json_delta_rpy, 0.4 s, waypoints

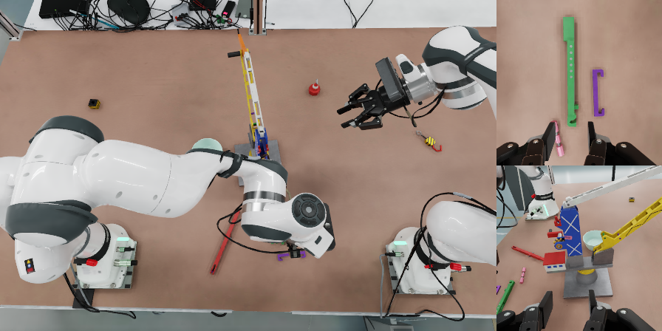R 336 -243 304, -14 80 -58, 99 13 -5, 45. L 18 -91 130, 0 0 -100, -100 -9 0, 40. Camera -124 9 1060, 38 3 -93, 2 -100 -3

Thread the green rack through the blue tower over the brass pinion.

{"right": {"position": {"x": 0.0, "y": 0.1, "z": 0.0}}, "left": {"position": {"x": 16.3, "y": -88.2, "z": -81.1}, "rotation": {"roll": 0.3, "pitch": -0.5, "yaw": -0.5}}}
